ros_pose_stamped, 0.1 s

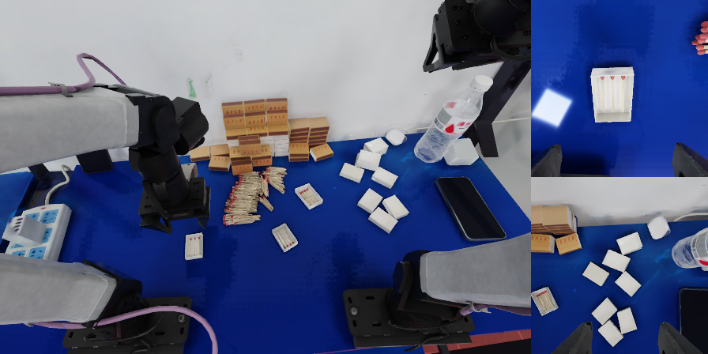R 280 -275 313, 47 -1 -88, 2 -100 2, 36. L 150 146 83, -14 -3 -99, 11 -99 1, 60. Camera -84 -5 540, 60 0 -80, -3 -100 -2
right_pose: {position: {x: 0.2802, y: -0.2748, z: 0.3131}, orientation: {x: 0.970, y: 0.012, z: 0.242, w: 0.008}}
right_gripper: {position: 0.0362}
left_pose: {position: {x: 0.1505, y: 0.1458, z: 0.0830}, orientation: {x: 0.996, y: 0.056, z: -0.071, w: 0.010}}
left_gripper: {position: 0.0601}

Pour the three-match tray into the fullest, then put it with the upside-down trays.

right_gripper: {position: 0.0357}
left_pose: {position: {x: 0.1431, y: 0.1457, z: 0.0647}, orientation: {x: 0.994, y: 0.066, z: -0.088, w: 0.004}}
left_gripper: {position: 0.0595}
